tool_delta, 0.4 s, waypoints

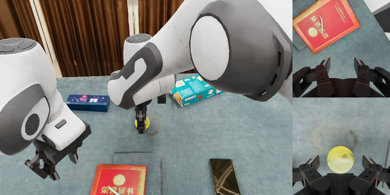R -26 672 606, 0 100 -1, 0 -1 -100, 85. L -204 530 341, 0 100 0, -59 0 -81, 47. Camera 702, -1 68 74, 100 1 0

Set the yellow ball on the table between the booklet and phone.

R500498503500500500445 L500499500499500499499
